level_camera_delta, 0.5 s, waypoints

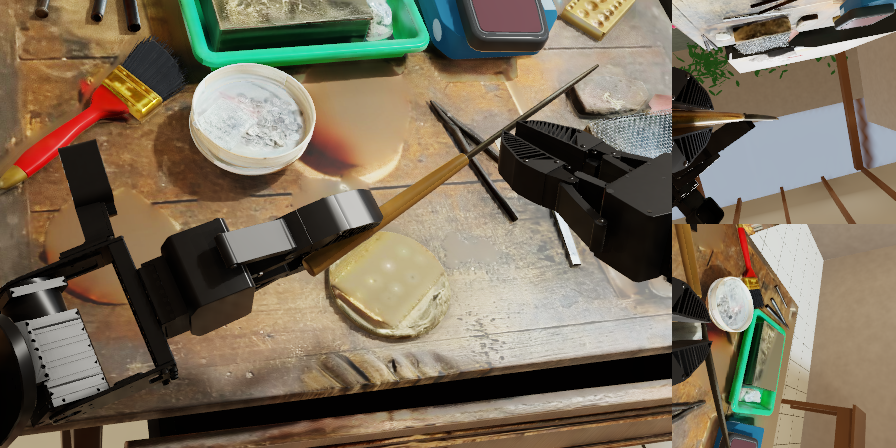R 252 538 479, -59 38 71, 78 4 62, 14. L 136 574 425, 88 -19 44, -7 -96 -27, 14. Camera 730, 16 80 58, 98 -20 0

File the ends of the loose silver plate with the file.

R500500500500500500494 L509496507500503500486
